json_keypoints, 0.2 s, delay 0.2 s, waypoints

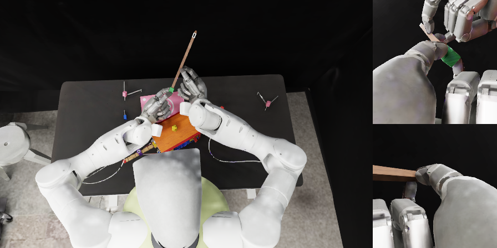R 589 -31 359, 64 65 40, -61 12 78, 7, tips -36 -86 194, -35 -98 193, -20 -74 103, 1 -77 96, 20 -84 87. L 522 16 292, 36 -81 46, 65 -13 -75, 14, tips -42 81 195, -40 103 196, -20 74 102, 0 76 96, 18 82 86. Camera 58 -20 1217, 33 -2 -94, -3 -100 1
{"right": {"points": [512.3, -109.6, 310.0, 597.0, -32.5, 348.1, 580.7, -29.5, 368.9], "thumb": [-36.5, -85.5, 193.6], "index": [-34.5, -97.9, 193.0], "middle": [-19.8, -74.3, 102.7], "ring": [0.9, -77.1, 96.3], "little": [20.2, -84.1, 86.8]}, "left": {"points": [478.6, 113.3, 236.2, 532.9, 13.8, 279.1, 511.0, 18.3, 304.1], "thumb": [-41.7, 81.4, 195.5], "index": [-40.2, 103.5, 195.6], "middle": [-19.7, 73.8, 101.6], "ring": [0.2, 75.7, 96.3], "little": [17.6, 81.8, 86.1]}}

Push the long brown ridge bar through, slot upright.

{"right": {"points": [512.2, -109.2, 309.2, 602.6, -33.3, 340.1, 575.1, -28.1, 375.2], "thumb": [-39.9, -77.8, 198.0], "index": [-36.5, -103.9, 196.1], "middle": [-19.7, -74.1, 102.8]}, "left": {"points": [478.1, 112.1, 235.0, 528.0, 14.4, 284.8, 514.8, 17.2, 299.5], "middle": [-19.6, 73.7, 101.6]}}
